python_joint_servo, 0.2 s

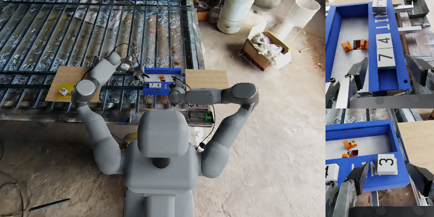R joints 53 59 -95 111 141 13 63, 613 -105 200, 76 -9 -64, -11 -99 0, 66. L joints -40 -59 93 -50 -75 -2 71, 639 98 191, 2 -71 -70, -100 -2 -1, 61. Camera -197 8 1206, 51 -1 -86, 2 -100 3
right.servo_j([0.929, 1.022, -1.657, 1.934, 2.470, 0.226, 1.094])
right.gripper.move(0.066)
left.servo_j([-0.695, -1.034, 1.628, -0.870, -1.303, -0.029, 1.235])
left.gripper.move(0.061)

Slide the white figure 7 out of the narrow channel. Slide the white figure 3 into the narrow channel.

right.servo_j([0.920, 1.027, -1.657, 1.923, 2.469, 0.230, 1.095])
right.gripper.move(0.052)
left.servo_j([-0.678, -1.047, 1.628, -0.862, -1.305, -0.031, 1.225])
left.gripper.move(0.052)
